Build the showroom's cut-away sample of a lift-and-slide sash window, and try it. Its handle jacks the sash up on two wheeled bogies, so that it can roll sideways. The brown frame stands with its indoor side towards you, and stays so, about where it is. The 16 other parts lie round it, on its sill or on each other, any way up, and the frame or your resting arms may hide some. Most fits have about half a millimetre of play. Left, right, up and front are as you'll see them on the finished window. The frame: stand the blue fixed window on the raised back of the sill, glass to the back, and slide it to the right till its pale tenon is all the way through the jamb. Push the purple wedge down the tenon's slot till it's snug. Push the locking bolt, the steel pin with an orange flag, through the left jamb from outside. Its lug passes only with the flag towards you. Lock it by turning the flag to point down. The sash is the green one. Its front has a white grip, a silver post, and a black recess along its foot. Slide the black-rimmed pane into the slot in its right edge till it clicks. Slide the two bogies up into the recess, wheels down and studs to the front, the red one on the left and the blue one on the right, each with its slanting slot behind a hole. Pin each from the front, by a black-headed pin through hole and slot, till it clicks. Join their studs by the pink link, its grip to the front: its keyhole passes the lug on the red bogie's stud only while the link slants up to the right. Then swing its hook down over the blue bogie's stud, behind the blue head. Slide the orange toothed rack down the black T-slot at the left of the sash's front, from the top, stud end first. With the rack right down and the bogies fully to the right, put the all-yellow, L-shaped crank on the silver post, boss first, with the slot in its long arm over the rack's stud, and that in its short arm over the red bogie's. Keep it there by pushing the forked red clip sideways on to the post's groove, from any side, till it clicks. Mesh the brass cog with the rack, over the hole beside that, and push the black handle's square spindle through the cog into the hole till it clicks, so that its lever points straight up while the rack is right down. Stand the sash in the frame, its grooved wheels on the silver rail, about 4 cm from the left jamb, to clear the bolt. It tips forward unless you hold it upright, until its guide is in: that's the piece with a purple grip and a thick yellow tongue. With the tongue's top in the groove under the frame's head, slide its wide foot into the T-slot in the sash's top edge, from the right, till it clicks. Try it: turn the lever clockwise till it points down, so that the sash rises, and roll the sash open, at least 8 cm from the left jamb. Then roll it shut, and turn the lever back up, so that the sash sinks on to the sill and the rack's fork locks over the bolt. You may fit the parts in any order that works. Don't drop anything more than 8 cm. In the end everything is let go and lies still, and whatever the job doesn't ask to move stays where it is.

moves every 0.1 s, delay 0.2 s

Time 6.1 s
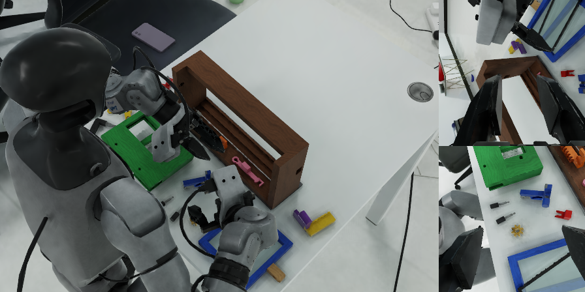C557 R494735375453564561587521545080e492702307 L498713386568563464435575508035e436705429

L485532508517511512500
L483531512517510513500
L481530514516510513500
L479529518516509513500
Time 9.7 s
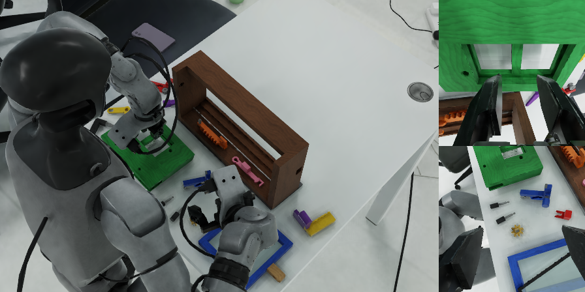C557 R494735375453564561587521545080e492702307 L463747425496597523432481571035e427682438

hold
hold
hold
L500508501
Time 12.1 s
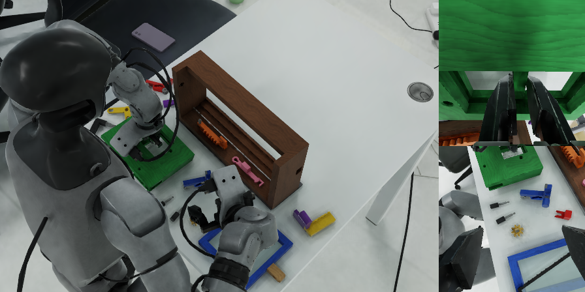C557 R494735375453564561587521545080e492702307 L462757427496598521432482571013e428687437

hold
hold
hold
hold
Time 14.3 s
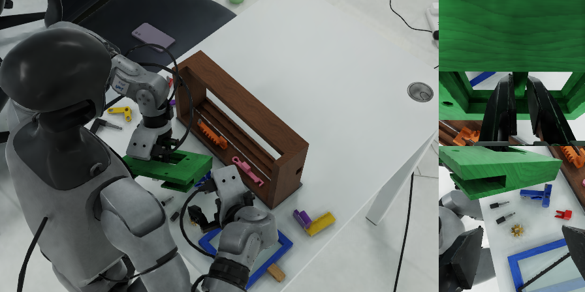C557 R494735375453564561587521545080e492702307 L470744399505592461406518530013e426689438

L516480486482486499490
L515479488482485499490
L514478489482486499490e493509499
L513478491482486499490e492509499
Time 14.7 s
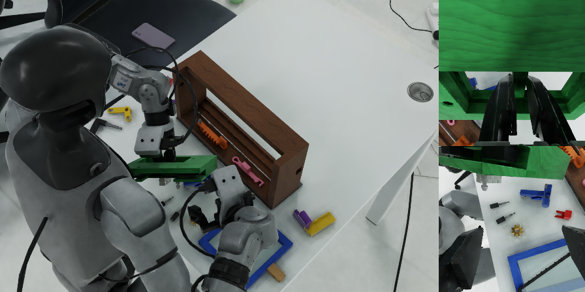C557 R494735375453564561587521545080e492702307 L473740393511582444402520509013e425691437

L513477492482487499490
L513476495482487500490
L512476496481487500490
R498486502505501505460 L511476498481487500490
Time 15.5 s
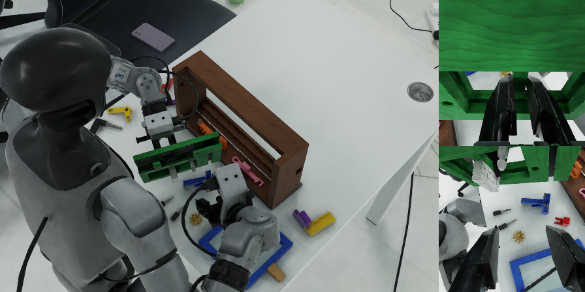C557 R494730376451556566586523545041e491703307 L477731388528554420405505470013e419696436

R490474511515503518500 L507476504480488500490
R490475512515503518500 L506476506480489500490
R490476513515502518500 L505475507480489500490
R490479513515502518500 L504476509481489500490
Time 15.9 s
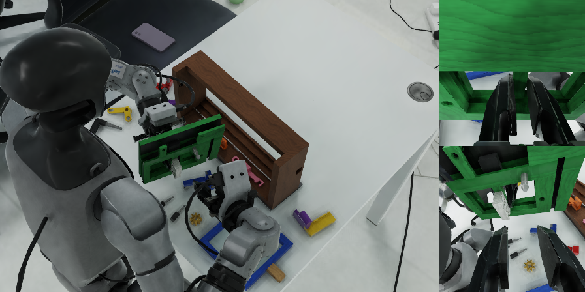C557 R491720380445532577583531547028e488708308 L478726389538537415411490456013e414698436

R489481513515502518500 L502476509481489500490
R491488508510501512500 L503480507487493499490
R491490508509501511500 L502481507488494498490e492504496
R491491509509501511500 L501482507487494498490e491505496
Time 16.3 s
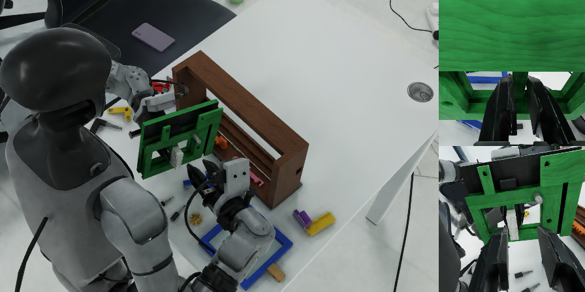C557 R488714385444506583578537550028e484714312 L477722391548521415419474448013e410699435

R490491509510501512500 L500483508488494499490
R491495508508500510500 L501483508491495498490
R492499507506499508500 L501484507492496497490
R492501506505499506500 L500486505493497497490
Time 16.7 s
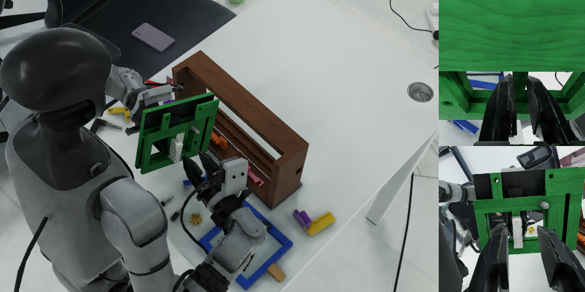C557 R486711388447491584575540552028e480717314 L477720393554511417424463446013e407700433

R492502505504499504500 L501486505494498496490
R493501504504499504500 L501487505495498497490
R493501504503499505500 L501487505495497497490
R493501504503499505500 L500487505495497497490
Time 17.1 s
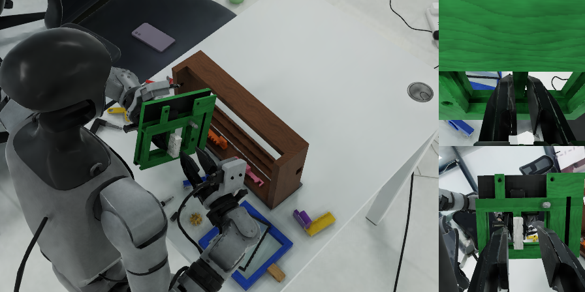C557 R485711390449482584573542554028e477720317 L476719394557506418427458446013e405700433

R493501503503499504500 L501488503496498496490
R494500502502498502500 L502488502498500496490
R495500501 L502489501500500496490
R495500500 L502489501500500496490
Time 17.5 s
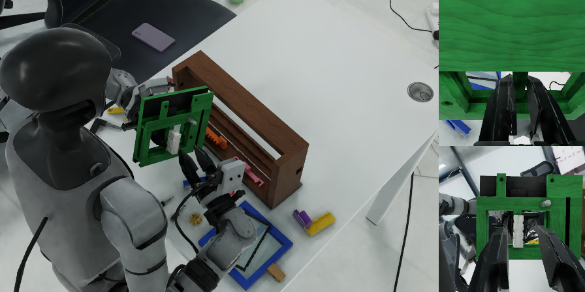C557 R484712391450477584572543554028e476721318 L476718396560502420430454446013e403700432

R495499500 L502490501500500496490
R495499500 L502490501500500496490
R496499500 L502492501500501497490
R497499500 L501494500
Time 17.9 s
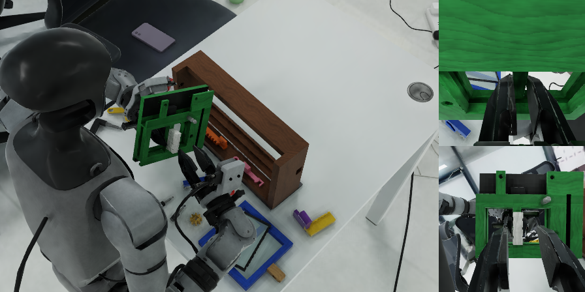C557 R484712391450477583572543555028e476721318 L476717396560501420429455446013e403700432

R498499500 L500497501
L500500500
hold
hold
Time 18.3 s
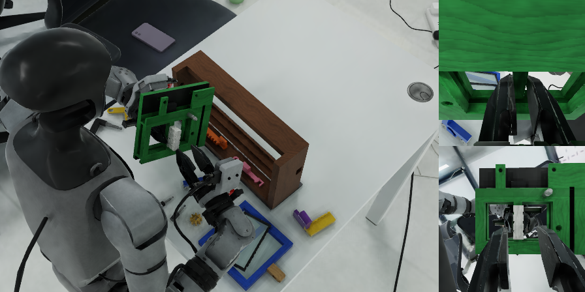C557 R483712391449477583571543556028e475721318 L476715396560500420428456446013e404699433

R496497506
R492494511500502501500
R490494513
R491495511
R493497510
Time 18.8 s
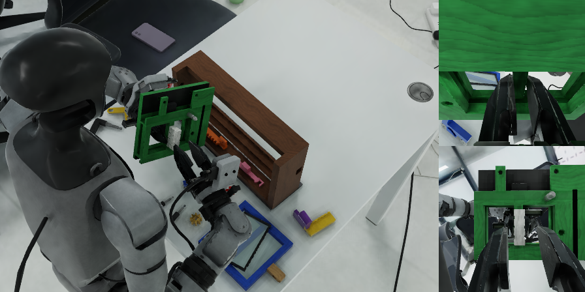C557 R481711394450476583571543555028e475722319 L476715396560500420428456446013e404699433

R494498509
R495499508
R497501505
R497500504
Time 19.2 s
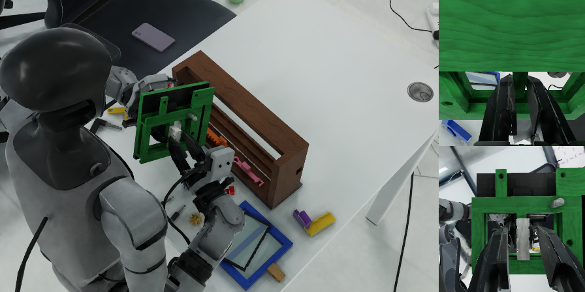C557 R479709397451476583571543555028e474723321 L476715396560500420428456446013e404699433

R497500505
R496499506
R497500504
R498500503
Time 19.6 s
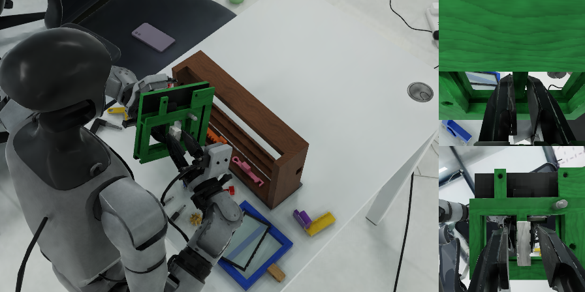C557 R478709398451476583571543555028e474723322 L476715396560500420428456446013e404699433

R498500504
R498500503
R498501502
R499501501499500499471
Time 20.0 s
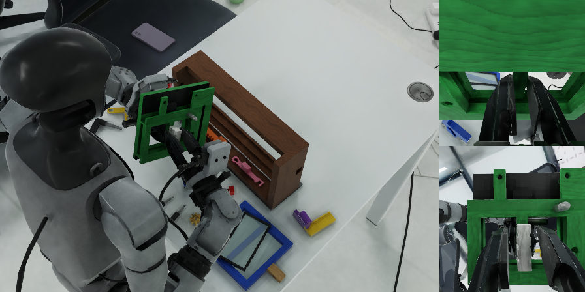C557 R478709399451476583571543555028e474723323 L476715396560500420428456446013e404699433

R499501501499500499471
R499501501499500500486
R499500500500499500488
R499500500500499500488
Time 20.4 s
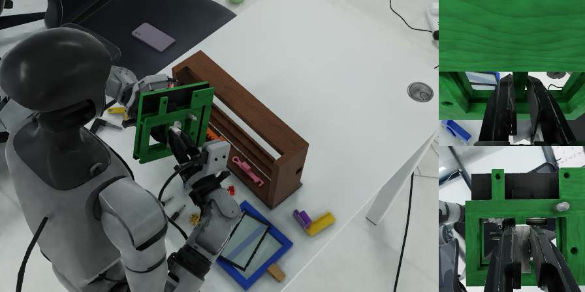C557 R478709400451476584572544554013e474723323 L476715396559500420428456447013e404699433

R499500500500499500488
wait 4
L500500500500500500514
L500500500500500500514
L496501506500500500511
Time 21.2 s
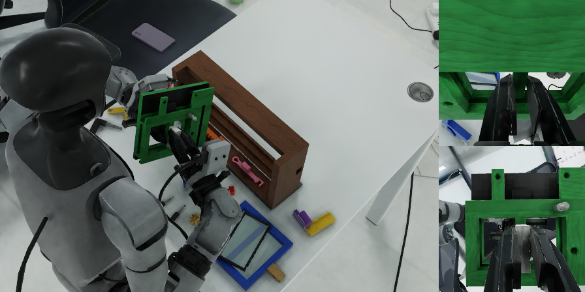C557 R478709400450477584572544554013e475723323 L476715396560500420428456446014e404699433

R502498501 L490501511
R502498501 L485501519
R502499501 L482501523
L479501527
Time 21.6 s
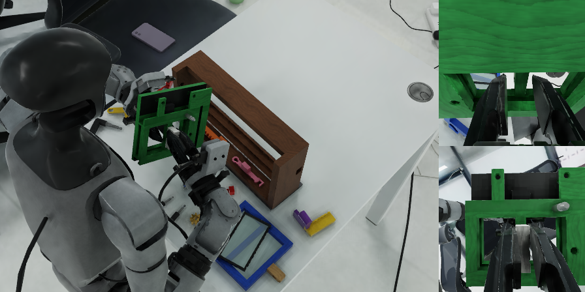C557 R477709400450477583571544555013e475723323 L475715398559500420427457447025e403698433

L478501529
L478495526507501502540
L478490521514504503540
L478492517518506504539
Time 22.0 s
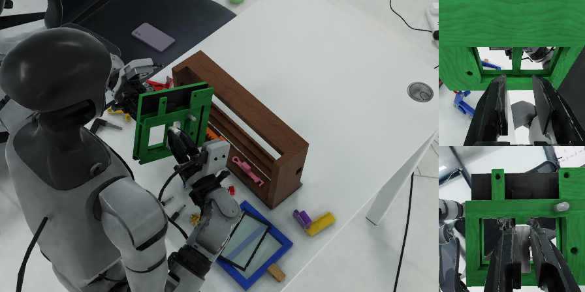C557 R478709400450477584571544555013e475723323 L468715407559501419427457446033e399694432

L479499513520508504520
L479504514521508505508
L478506515522507505500
L478508516522507505500
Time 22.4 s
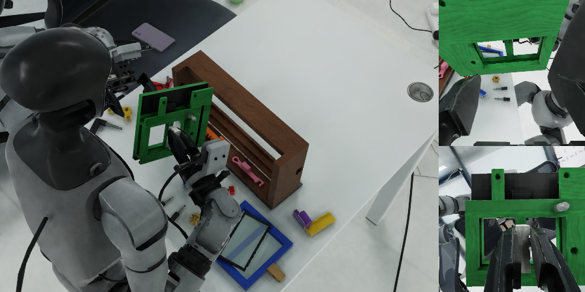C557 R478709400450477584571544555013e475723323 L462712412554516417425466444078e396687432

L478509516522507505500
L479510516522507505500
L478511516522506505500
L479512515522507505500
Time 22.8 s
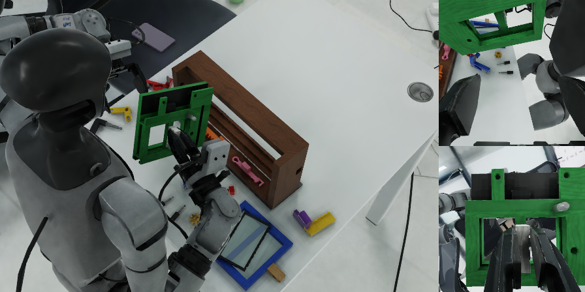C557 R478709400450477584571544555013e475724323 L454715418544542421419479445079e394682431

L479513515522507505500
L480515514522507505500
L481514514520506504500
L486512511515504503500
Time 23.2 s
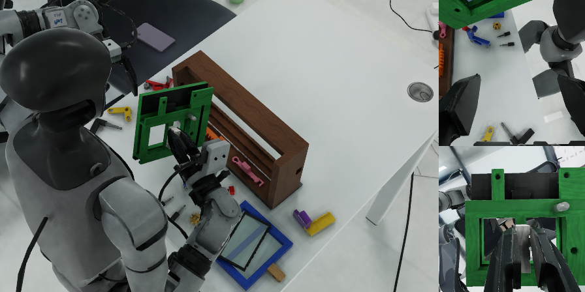C557 R478709400450477584571544555013e475724323 L447718422535563431415490448079e392678430

L490511508511502503500
L492511506508501503500
L492511506507501503500
L492511506506500503500
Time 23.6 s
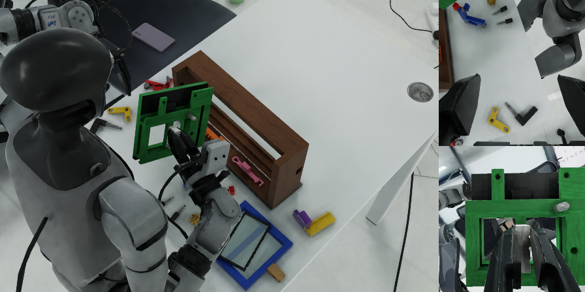C557 R478709400450477584571544555013e475724323 L444722425530574440412498453079e391675428

L492511506506500503500
L492511506506500503500
L493510506506500503500
L494507505504499503500
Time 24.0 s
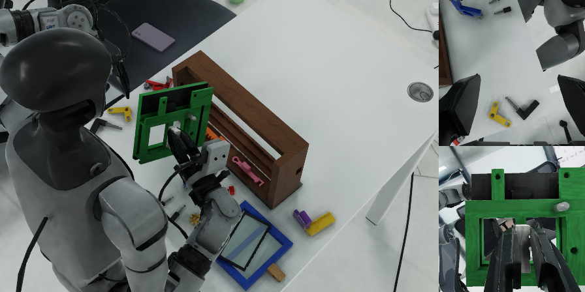C557 R478709400450477584571544555013e475724323 L442725426528579445410500456079e391675428

L495504504502498503500
L495502504501498502500
L495502504501498502500
L495502504501498502500
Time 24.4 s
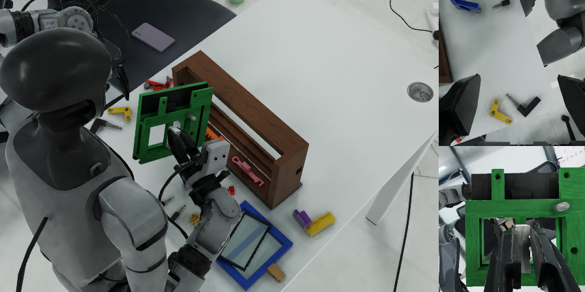C557 R478709400450477584571544555013e475724323 L442726426527581448410502457079e391675428

L495503504500498502500
L497502503
L498501503
hold
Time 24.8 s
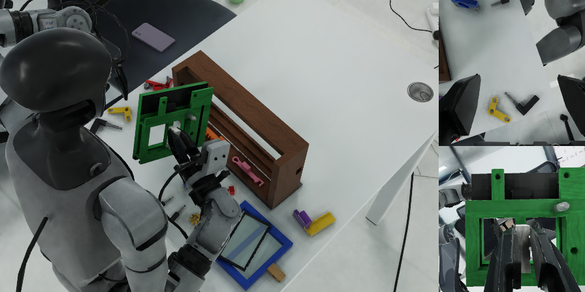C557 R478709400450477584571544555013e475724323 L441727427526581448410501456079e390674427

hold
hold
hold
R489491492497499495490
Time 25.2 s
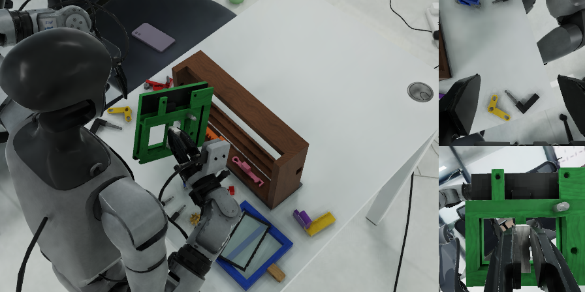C557 R478709400450477584571544555013e475723323 L441727427527582449411501455079e390674427

R479483485494498491490
R473487484491496486490
R476496489489496484490
R480508495487496482490
R483512498487496482490
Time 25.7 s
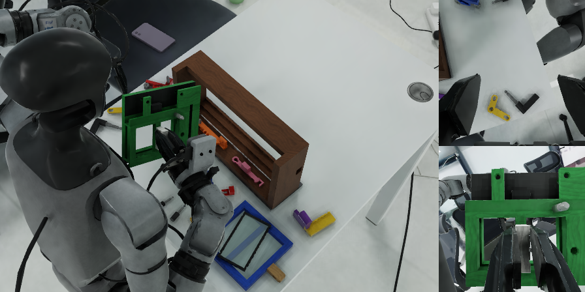C557 R471705396446489583575539553013e477721319 L441727427526582449411501455079e390674427

R485518500486496482490
R486521501486497483490e540480504
R486524502485497483490
R484521503487496484490
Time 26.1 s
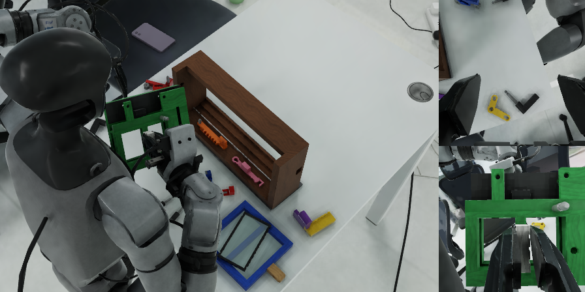C557 R466707396442511581579531552013e484719320 L441727427526582449411501455079e390674427

R485520505489496485490
R487527503486496483490
R491532505485497482490
R494534506484497482490
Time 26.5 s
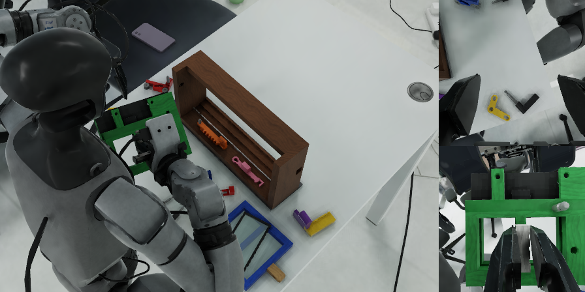C557 R461715398444539573583521552013e500712328 L441727427526582449411501455079e390674427

R498538508484498482490
R500539509484498481490
R503541512485499480490
R504541513485499480490e500486538
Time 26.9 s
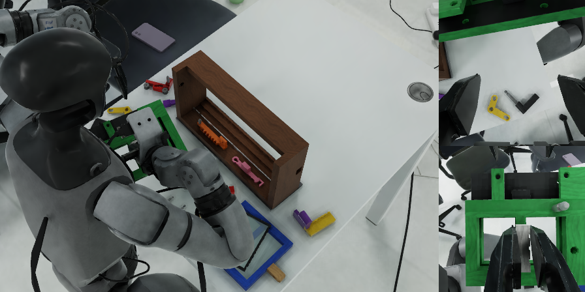C557 R457725401450561561583513555013e504711345 L441727427526582449411501455079e390674427

R506529509490500486490e503486523
R508526510493501489490
R508523512495501491490
R512522517496501489490
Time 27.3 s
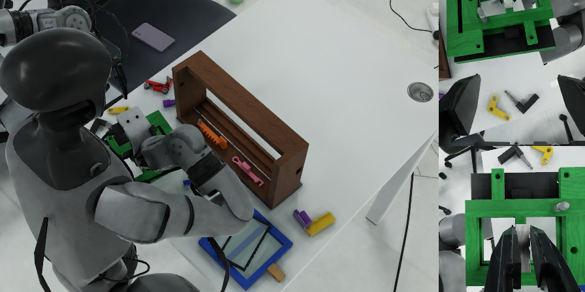C557 R456737403460579547582507557013e504707357 L441727427526582449411501455079e390674427

R513516514497501491490
R512513513499502493490e502491508
R512510513501502495490e504491505
R510508513502502497490
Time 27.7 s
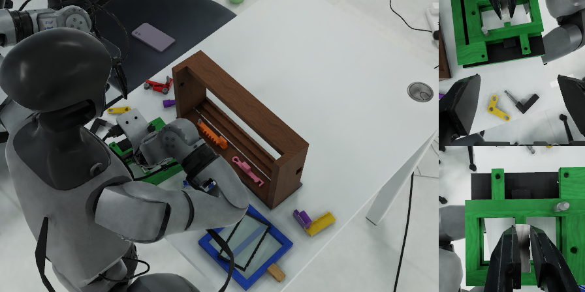C557 R457744406465585540581505558013e502706361 L441727427526582449411501455079e390674427

R511507512502503497490
R511504512503503496490
R510503512503502496490
R510502512503502497490
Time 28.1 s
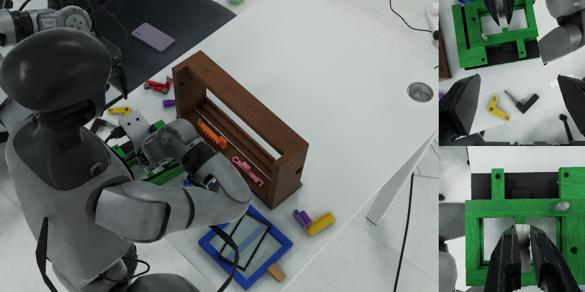C557 R458747407466586539581505559013e503705362 L441727427526582449411501455079e390674427

R510502512503502497490
R510501513503502497490
R510500512503502497490
R509499511503502497490
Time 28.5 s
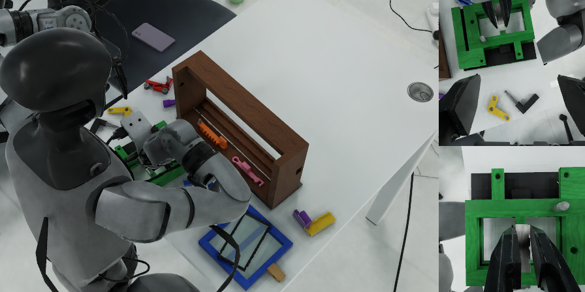C557 R459749408467586538581505559013e503705362 L441727427526582449411501455079e390674427

R508498509503502497490
R508497509503503497490
R507497509503502497490
R507496509503502498490
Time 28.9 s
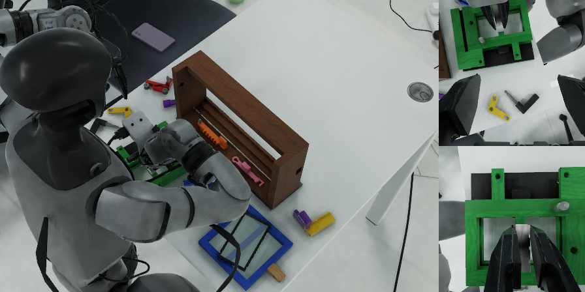C557 R460750408468587538581504559013e503705363 L441727427526582449411501455079e390674427

R506497508503502498490
R504497506502502499490
R503499503
R501499501
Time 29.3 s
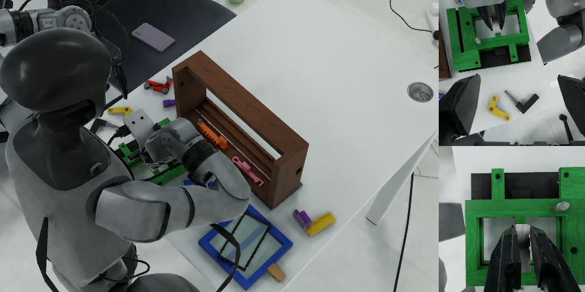C557 R461749410469586540582502558013e503704363 L441727427526582449411501455079e390674427

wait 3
R500503500
R500506500
R500508500
R500507498
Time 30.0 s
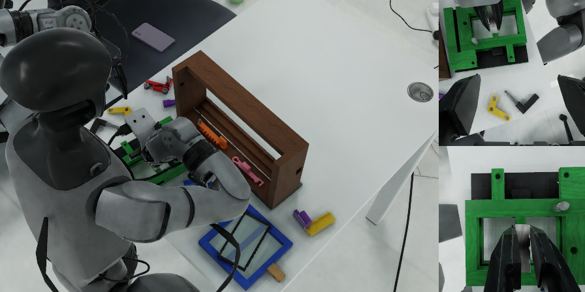C557 R462749411470586541582501557013e503704363 L441727427526582449411501455079e390674427

R500507498
R499507498
R499507498
R500507498
